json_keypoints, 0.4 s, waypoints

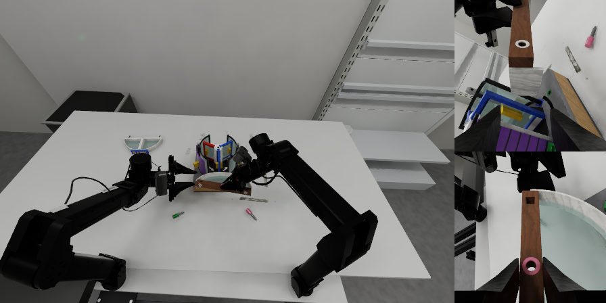R 253 -34 185, -16 80 -58, 84 -21 -51, 20. L 300 83 150, 17 -97 -16, -54 4 -84, 43. Camera -59 -33 739, 64 -1 -77, 2 -100 3
{"right": {"points": [272.2, -129.7, 255.4, 236.6, -30.0, 195.6, 270.1, -38.3, 175.1]}, "left": {"points": [278.9, 199.3, 169.4, 282.8, 84.1, 123.7, 316.9, 81.5, 176.6]}}

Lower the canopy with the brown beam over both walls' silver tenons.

{"right": {"points": [270.9, -124.7, 256.2, 239.3, -26.0, 194.9, 255.7, -29.6, 184.0]}, "left": {"points": [279.0, 199.4, 169.4, 283.2, 84.1, 124.1, 316.7, 81.6, 176.2]}}
